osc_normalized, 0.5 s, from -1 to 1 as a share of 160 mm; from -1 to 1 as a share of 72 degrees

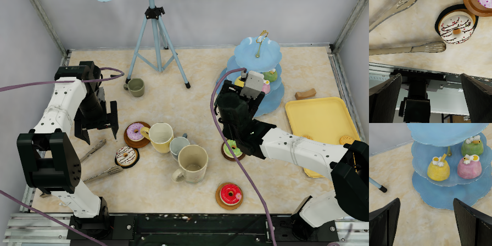R 367 -117 211, 95 -21 -22, -25 -95 -20, 70. L 248 308 144, -6 0 -100, 22 -98 -1, 79. Camera -172 9 979, 49 4 -87, 1 -100 -4

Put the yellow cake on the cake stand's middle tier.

[0.000, 0.007, 0.003, 0.000, -0.002, 0.003, -0.59, 0.000, 0.000, 0.000, 0.000, 0.000, 0.000, -0.77]
